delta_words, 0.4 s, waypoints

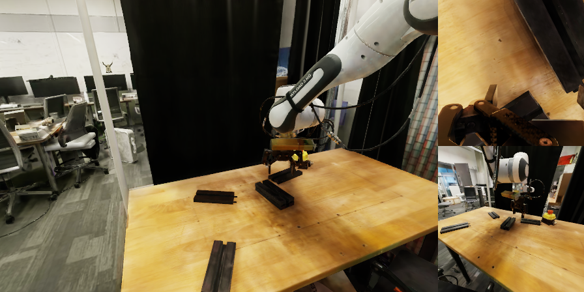R 232 420 766, -1 100 2, -100 -2 9, 85. Camera 488, -1 35 93, 100 4 0

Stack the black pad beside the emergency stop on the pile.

R right 25 down 10 away 53 tipnear 1 cw 32 tipright 1 open 1
